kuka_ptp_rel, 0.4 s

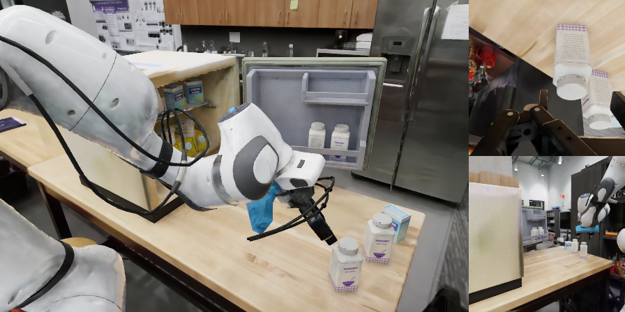R joints -47 -27 22 -157 -25 160 53, 421 -232 171, 28 -48 -83, 83 55 -4, 67. Camera -130 -322 622, 78 44 -44, 47 -88 -4

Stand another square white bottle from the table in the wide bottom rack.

PTP_REL {A1 -3.19, A2 1.91, A3 2.34, A4 -0.28, A5 -2.44, A6 2.71, A7 2.35}
GRIP(66.3)
